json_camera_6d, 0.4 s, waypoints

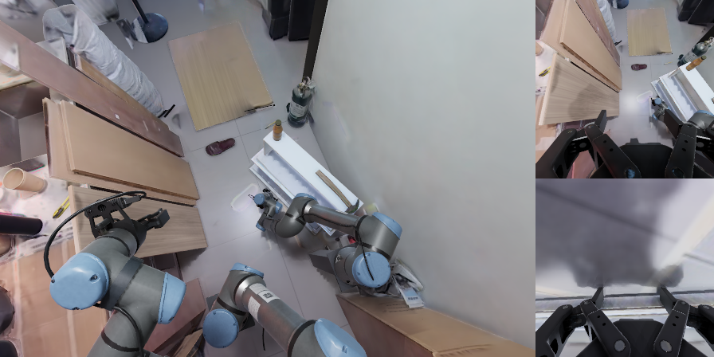R 46 134 1876, 34 -1 94, -63 -75 22, 87. L -339 106 659, -17 -18 97, 95 -31 11, 87. Camera 1847, 0 -28 -96
{"right": {"position": [0.046, 0.134, 1.876], "rotation": [-0.699, 0.667, 0.259, -0.630, -0.745, 0.218], "gripper": 0.087}, "left": {"position": [-0.339, 0.106, 0.659], "rotation": [-0.277, -0.934, -0.228, 0.945, -0.307, 0.109], "gripper": 0.087}}

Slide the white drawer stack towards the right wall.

{"right": {"position": [0.054, 0.130, 1.877], "rotation": [-0.700, 0.662, 0.266, -0.623, -0.749, 0.225], "gripper": 0.087}, "left": {"position": [-0.339, 0.106, 0.659], "rotation": [-0.277, -0.934, -0.228, 0.945, -0.307, 0.109], "gripper": 0.087}}
